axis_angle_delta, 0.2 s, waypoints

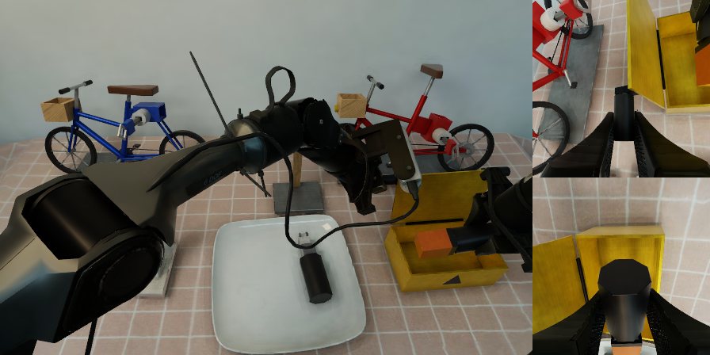R 309 -297 105, 21 9 -97, -98 -5 -21, 36. L 402 -157 128, 27 -63 -72, -95 -7 -29, 16. Camera 15 16 541, 70 1 -72, 0 -100 -2

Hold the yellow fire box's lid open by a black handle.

right position: 1.1 -0.1 -2.0; rotation: -0.01 -0.84 -0.54 0.8; gripper: 0.0
left position: 0.0 0.0 0.0; gripper: 0.0
